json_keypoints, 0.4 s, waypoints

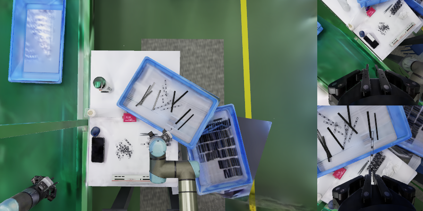R 549 -59 157, -3 4 -100, -81 -58 0, 7. L 369 440 349, 0 1 -100, -72 -70 0, 23. Camera 707 -73 1323, 4 0 -100, 0 -100 0
{"right": {"points": [552.1, -63.3, 276.8, 559.4, -51.1, 156.9, 537.7, -66.8, 157.0]}, "left": {"points": [369.1, 438.6, 469.1, 353.5, 424.6, 349.0, 384.3, 454.5, 349.2]}}

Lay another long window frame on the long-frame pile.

{"right": {"points": [495.3, -28.5, 236.9, 507.6, -19.5, 117.1, 481.4, -21.6, 117.2]}, "left": {"points": [369.2, 438.6, 469.1, 353.6, 424.6, 349.1, 384.2, 454.4, 349.2]}}
